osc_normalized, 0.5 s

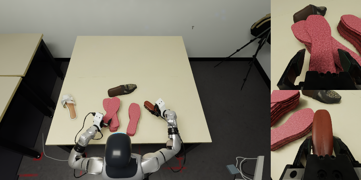R 375 -202 132, 59 57 -57, 69 -73 -1, 43. L 329 129 108, 79 -42 -44, -48 -88 -2, 71. Camera -108 -47 1121, 55 -3 -84, -3 -100 2

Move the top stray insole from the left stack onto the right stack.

[0.000, 0.000, 0.000, 0.000, 0.000, 0.000, 0.40, 0.008, -0.011, -0.102, 0.016, -0.002, -0.009, -0.75]
